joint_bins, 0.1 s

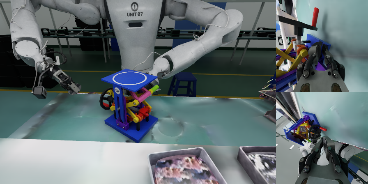R joints -120 21 83 -108 86 0 37, 317 -259 105, 20 75 -64, -63 -40 -67, 0. L joints 13 -57 32 -110 83 13 -25, 321 -33 29, 39 -69 -61, -69 22 -69, 0. Camera 844 18 394, -87 0 -49, 0 100 0

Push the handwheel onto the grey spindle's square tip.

121 112 132 127 115 119 123 0 128 128 128 128 128 128 128 0
